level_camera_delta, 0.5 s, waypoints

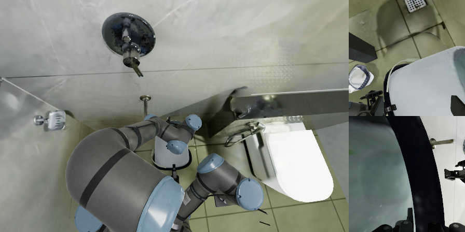R 69 1223 37, -7 -58 81, 6 -82 -57, 15. L 21 914 176, -35 93 -10, 24 19 95, 87. Camera 1457, 6 94 35, 100 -6 0

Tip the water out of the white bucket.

R500500500500500500485 L521527525504490506501
